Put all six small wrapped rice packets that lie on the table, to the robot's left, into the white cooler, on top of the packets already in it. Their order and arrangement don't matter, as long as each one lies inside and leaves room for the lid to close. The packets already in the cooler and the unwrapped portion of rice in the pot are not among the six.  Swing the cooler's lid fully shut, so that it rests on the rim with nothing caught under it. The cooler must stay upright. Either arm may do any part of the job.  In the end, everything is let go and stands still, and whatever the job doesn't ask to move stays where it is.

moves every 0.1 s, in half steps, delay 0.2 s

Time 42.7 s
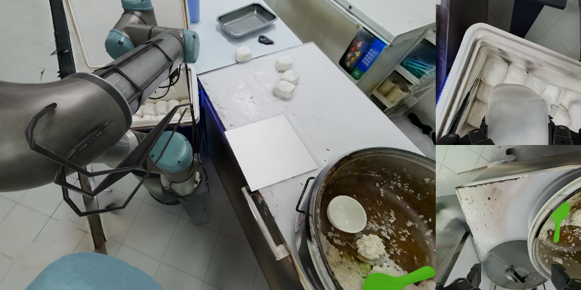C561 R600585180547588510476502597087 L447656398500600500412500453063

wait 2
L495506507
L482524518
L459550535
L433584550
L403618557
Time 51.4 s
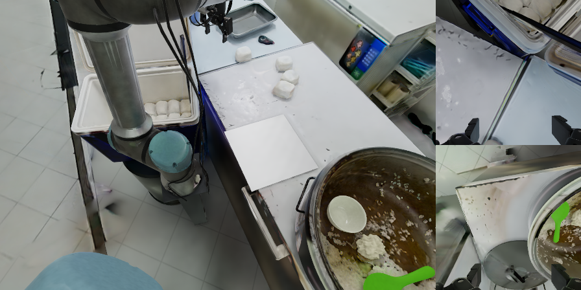C561 R600585180547588510476502597087 L500649463500600499425500566088

L646600602500570500500
L639600593500566500500
L618590575500556500500
L588570554500542500500
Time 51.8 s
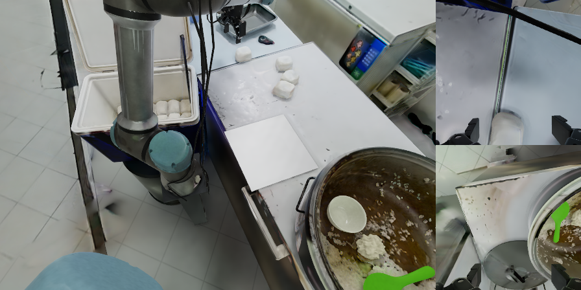C561 R600585180547588510476502597087 L518659477500600499448500585088

L557548535500528500500
L533530520500516500500
L517518511500508500500
L508510506
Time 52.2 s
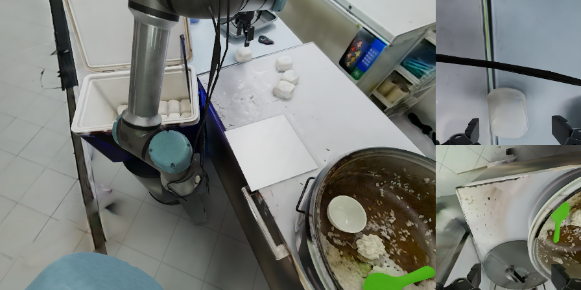C561 R600585180547588510476502597087 L530668484500600499465500594088

L503506503
L502504501
hold
hold
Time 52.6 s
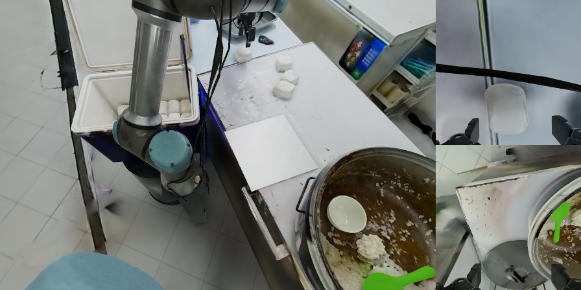C561 R600585180547588510476502597087 L531669485500600499468500595088

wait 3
L500520496500492500500
L504554486500478500500
L505572483500470500500
L504562484500474500500
L505544489500480500500
L502526494500488500500
L502512496
